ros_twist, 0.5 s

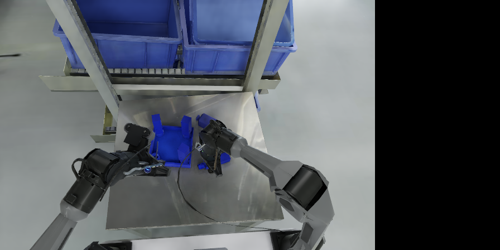R 289 -47 49, 0 1 -100, 96 27 0, 59. L 238 125 212, 36 -33 -87, 44 89 -16, 27. Camera -7 32 849, 49 -1 -87, -6 -100 -2

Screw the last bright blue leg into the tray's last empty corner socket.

right_twist: {linear: {x: 0.001, y: 0.000, z: -0.030}, angular: {x: 0.00, y: 0.00, z: 0.00}}
right_gripper: {position: 0.061}
left_twist: {linear: {x: 0.000, y: 0.000, z: 0.000}, angular: {x: 0.00, y: 0.00, z: 0.00}}
left_gripper: {position: 0.027}
